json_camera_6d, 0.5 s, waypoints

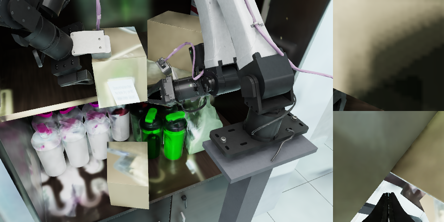R -56 -35 716, -95 20 22, 24 9 97, 0. L -192 -113 645, 29 21 93, 16 95 -26, 85. Camera 830, 3 -79 -61
{"right": {"position": [-0.056, -0.035, 0.716], "rotation": [-0.174, -0.976, 0.134, 0.243, 0.090, 0.966], "gripper": 0.000}, "left": {"position": [-0.192, -0.113, 0.645], "rotation": [0.943, -0.229, -0.242, 0.163, 0.950, -0.265], "gripper": 0.085}}

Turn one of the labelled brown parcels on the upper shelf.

{"right": {"position": [-0.071, -0.065, 0.711], "rotation": [-0.176, -0.982, -0.073, 0.177, -0.105, 0.979], "gripper": 0.000}, "left": {"position": [-0.172, -0.113, 0.645], "rotation": [0.929, -0.224, -0.294, 0.135, 0.946, -0.294], "gripper": 0.084}}
